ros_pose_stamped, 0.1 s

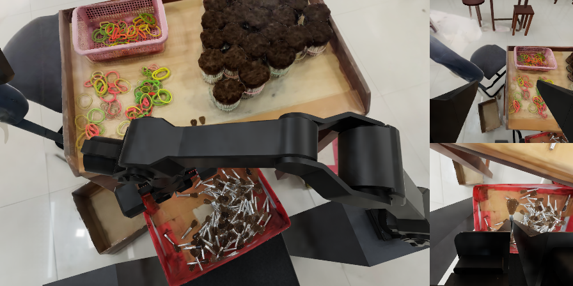R 182 97 14, -1 1 -100, 22 -97 -1, 2. L 355 312 289, 76 1 -65, 2 -100 1, 85. Camera 51 42 577, 34 -9 -94, -27 -96 0
right_pose: {position: {x: 0.1819, y: 0.0969, z: 0.0141}, orientation: {x: -0.994, y: -0.112, z: 0.003, w: 0.006}}
right_gripper: {position: 0.0022}
left_pose: {position: {x: 0.3552, y: 0.3118, z: 0.2895}, orientation: {x: -0.908, y: -0.009, z: -0.420, w: 0.001}}
left_gripper: {position: 0.0850}

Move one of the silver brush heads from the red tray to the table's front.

right_pose: {position: {x: 0.1891, y: 0.0839, z: 0.0386}, orientation: {x: -0.995, y: -0.102, z: 0.004, w: 0.005}}
right_gripper: {position: 0.0000}
left_pose: {position: {x: 0.3553, y: 0.3116, z: 0.2896}, orientation: {x: -0.907, y: -0.008, z: -0.420, w: 0.001}}
left_gripper: {position: 0.0856}
